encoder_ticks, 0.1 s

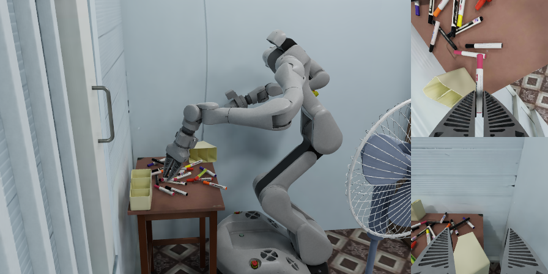R joints -129 3 8 -162 4 -17 6, 329 -254 236, 92 1 -40, 1 -100 0, 119. L joints 14 70 45 -108 26 -5 -65, 566 279 137, 38 -13 -92, -70 60 -38, 14. Camera 559 1782 870, -10 -93 -34, -99 11 0
581,2085,2134,203,2097,1857,2121,119,2210,2842,2564,818,2344,1987,1312,14

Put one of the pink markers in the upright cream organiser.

581,2085,2134,203,2097,1857,2121,119,2186,2828,2575,812,2429,1973,1316,0
